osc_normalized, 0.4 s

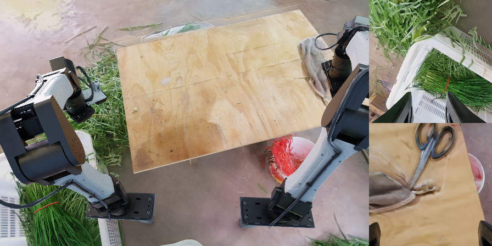R 386 -455 603, 8 -36 -93, -100 -4 -7, 88. L 282 415 564, 11 33 -94, -62 -72 -32, 31. Camera -87 3 1220, 47 6 -88, 4 -100 -4

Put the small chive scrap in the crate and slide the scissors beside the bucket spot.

[0.062, -0.355, -0.063, 0.014, 0.045, -0.209, -0.78, 0.180, -0.309, -0.009, -0.110, 0.070, -0.214, 0.36]
